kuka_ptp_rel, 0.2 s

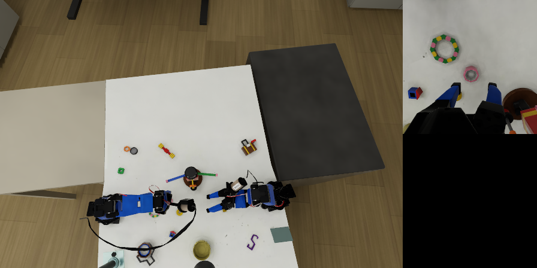R joints 14 27 74 -89 63, 1 -66 61, 3 98 -19, 86 -12 -49, 47. L joints -9 9 3 78 75, 13 93 61, 0 1 -100, 96 -28 0, 42. Camera -25 -43 894, 33 -1 -94, -8 -100 -1

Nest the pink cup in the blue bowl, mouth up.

R: GRIP(47.4)
L: PTP_REL {A1 0.12, A2 0.96, A3 2.03, A4 -2.95, A5 -0.54}
L: GRIP(42.7)
